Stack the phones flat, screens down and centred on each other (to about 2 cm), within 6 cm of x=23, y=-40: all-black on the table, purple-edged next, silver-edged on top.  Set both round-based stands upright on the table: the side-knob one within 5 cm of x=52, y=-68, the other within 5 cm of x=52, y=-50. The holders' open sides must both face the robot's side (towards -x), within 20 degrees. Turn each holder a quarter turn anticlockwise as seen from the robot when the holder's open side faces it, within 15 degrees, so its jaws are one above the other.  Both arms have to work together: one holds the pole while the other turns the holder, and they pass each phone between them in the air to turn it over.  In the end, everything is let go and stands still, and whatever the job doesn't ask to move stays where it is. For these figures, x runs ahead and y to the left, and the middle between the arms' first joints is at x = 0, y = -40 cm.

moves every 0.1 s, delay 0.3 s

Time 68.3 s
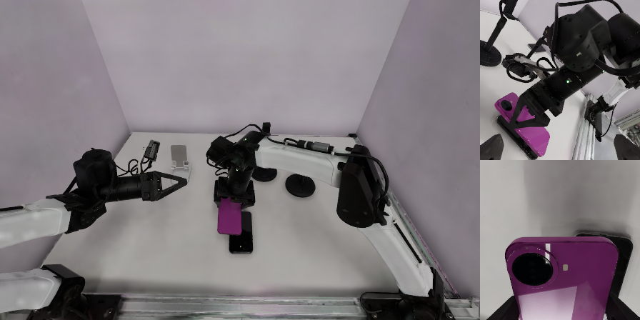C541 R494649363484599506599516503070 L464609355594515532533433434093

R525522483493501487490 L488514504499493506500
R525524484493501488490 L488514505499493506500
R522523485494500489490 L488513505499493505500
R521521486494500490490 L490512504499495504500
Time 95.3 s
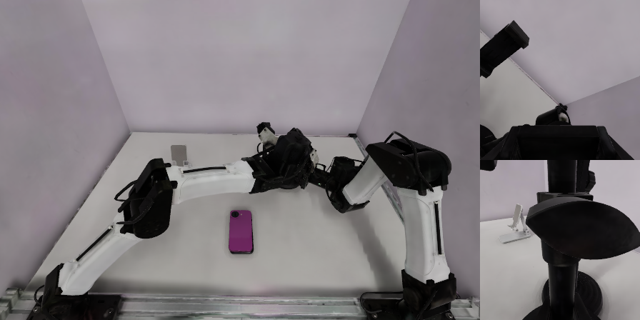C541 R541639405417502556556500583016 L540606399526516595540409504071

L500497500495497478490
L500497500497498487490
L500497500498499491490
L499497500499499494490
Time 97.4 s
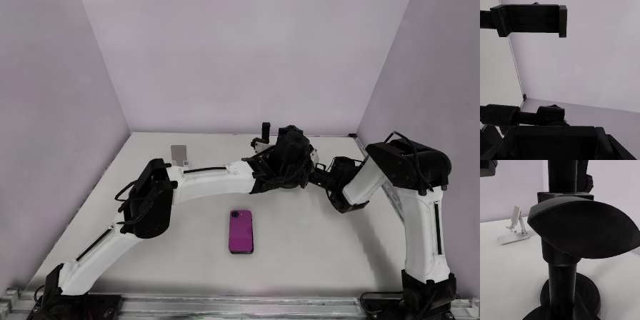C541 R541639406419502558558498581016 L540604400526512596493401514093

R497500497498497502490 L500507499498501505500
R497499498498497502490 L500507499498501505500
R498499498499497502490 L500506499498501505500
R498498499 L499503495498501504500
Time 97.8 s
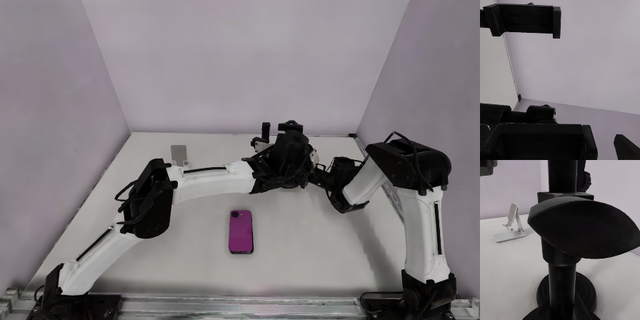C541 R542639406419502558558498581016 L540604400526512596494401514094

R498496500 L498500492499501503500
R498494500 L495495486
R499493502 L493492480
R500493503 L491490470
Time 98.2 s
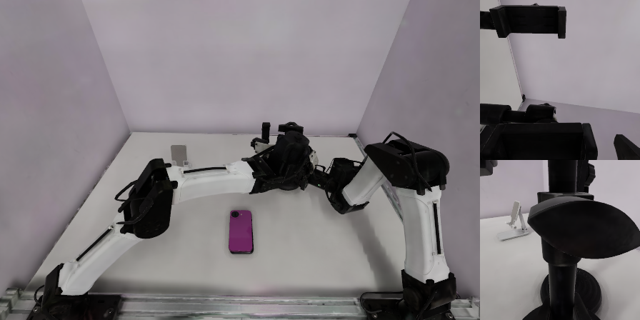C541 R541641405417503556556500583016 L540605399526514595497401516094

R501493504 L489489464
R509491508 L483493463499505498500
R517490513501500500490 L478499466497510497500
R526484520502498501490 L474515478494514498500
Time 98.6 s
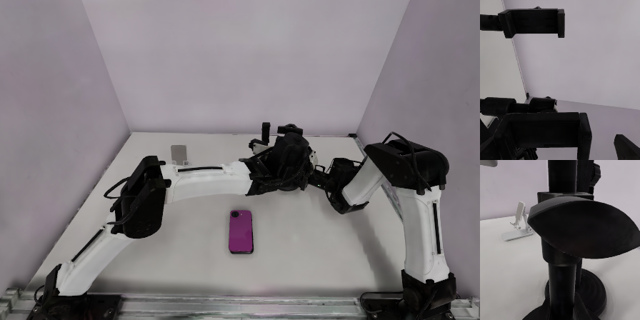C541 R540640405416502555555501584016 L538604393527516595499401516094

R535479527503497501490 L478527488492518498500
R531479523504497501490 L486534496493517500500
R529481520503495501490 L488539500492517501500
R526485517501492501490 L489538498492518501500
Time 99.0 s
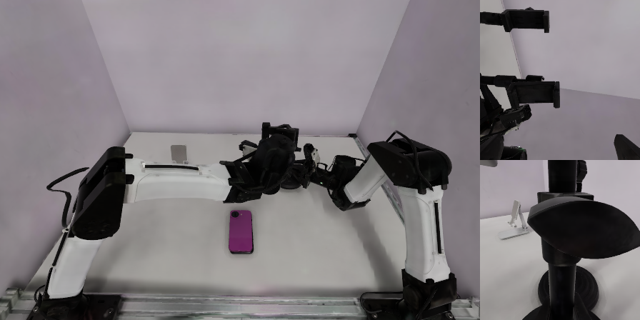C541 R546640410417503556556502583016 L530596381539514591494402518094

R526487517500491501490 L489537495492519501500
R530493519500491500490 L485533493491520500500
R535500520499492500490 L484531492491522499500
R527505515499493500490 L486531493492519499500
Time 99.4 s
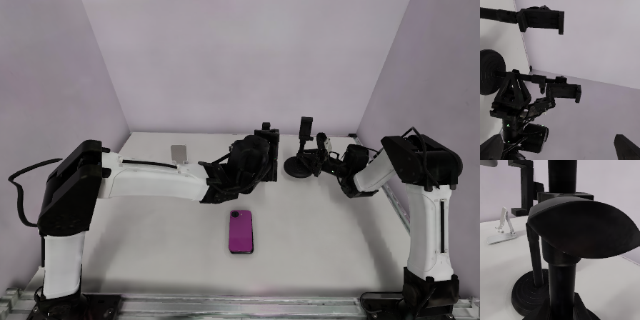C541 R556635419416501554554501584016 L524602381552518583496403524094

R521515510498493500490 L485533491491522499500
R514522506498493500490 L484536489490524499500
R507525502499494500490 L479540486489527499500
R504525499500495500490 L477539486488528499500
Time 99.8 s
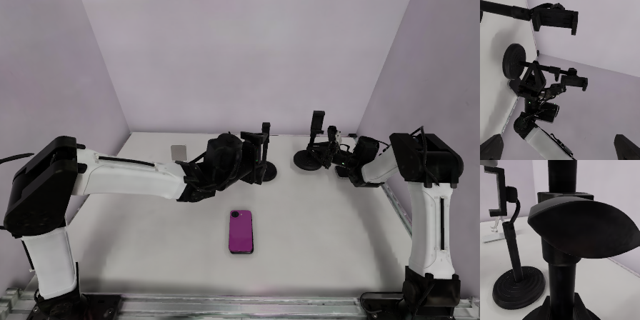C541 R567636426415501552552502585016 L518603380565519573496404528094

R503518497502497500490 L478536483488530498500
R502509498505497500490 L479535480488531498500
R502500499507498500490 L478536478488532498500
R502501499505498500490 L477537476488532498500
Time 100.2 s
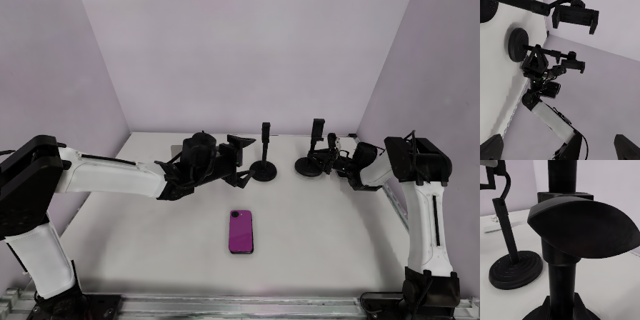C541 R568648427413504549549508587016 L508609380580522556500407536094

R502501498503499500490 L477536476488531498500
R502501499 L479534475489529498500
R503501499 L483532476490526499500
R503501499 L486533478491523500500
